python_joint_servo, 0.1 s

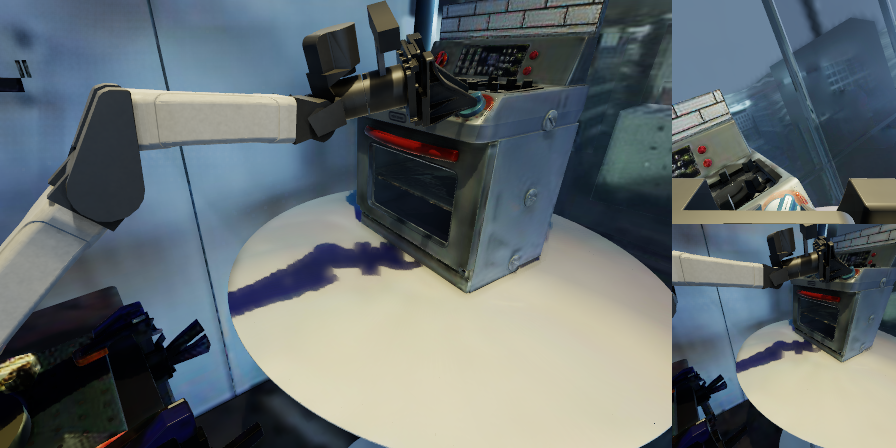R joints -3 140 133 21 35 14, 687 -128 363, 76 -62 21, -52 -77 -37, 34. Camera 194 -433 434, 55 70 -46, 78 -63 -2
arm.servo_j([-0.058, 2.436, 2.319, 0.375, 0.614, 0.245])
arm.gripper.move(0.034)

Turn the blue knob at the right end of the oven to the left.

arm.servo_j([-0.056, 2.436, 2.321, 0.366, 0.611, 0.243])
arm.gripper.move(0.035)
